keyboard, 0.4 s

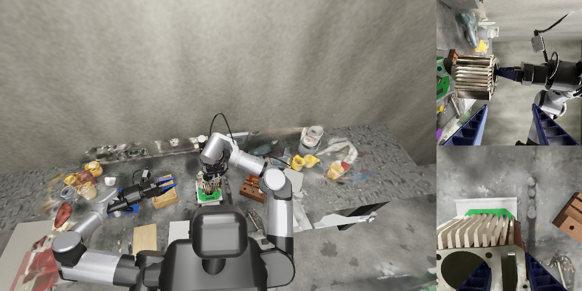R -24 931 540, -1 98 18, 99 -2 16, 39. L -225 881 485, 91 0 42, 0 -100 0, 56. Camera 1155, -1 78 62, 100 1 0

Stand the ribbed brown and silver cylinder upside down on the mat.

R> x38 L> x1
